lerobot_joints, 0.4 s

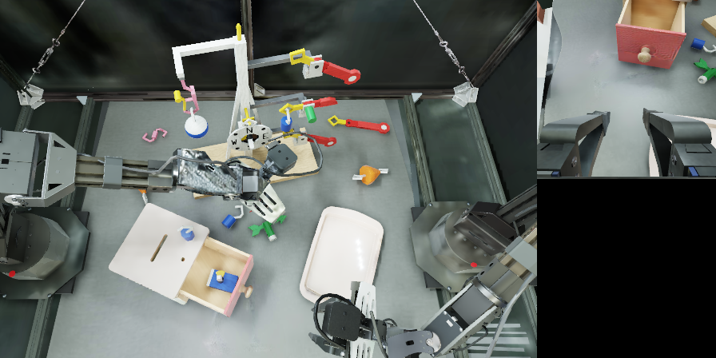R joints 45 -5 42 -63 44 103, -162 -125 110, 16 69 -70, 98 -22 0, 35. L joints 7 25 0 17 49 -45, 104 -29 55, 24 -25 -94, 75 67 2, 19. Camera -196 -27 821, 42 -2 -91, -2 -100 1
{"right_j1.pos": 45.0, "right_j2.pos": -5.1, "right_j3.pos": 41.7, "right_j4.pos": -62.7, "right_j5.pos": 43.6, "right_j6.pos": 102.7, "right_grip.pos": 55, "left_j1.pos": 7.4, "left_j2.pos": 24.9, "left_j3.pos": 0.5, "left_j4.pos": 16.9, "left_j5.pos": 48.8, "left_j6.pos": -44.6, "left_grip.pos": 30}

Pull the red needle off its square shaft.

{"right_j1.pos": 45.0, "right_j2.pos": -5.1, "right_j3.pos": 41.7, "right_j4.pos": -62.7, "right_j5.pos": 43.6, "right_j6.pos": 102.7, "right_grip.pos": 56, "left_j1.pos": 7.8, "left_j2.pos": 28.3, "left_j3.pos": 2.2, "left_j4.pos": 17.1, "left_j5.pos": 43.9, "left_j6.pos": -46.2, "left_grip.pos": 8}
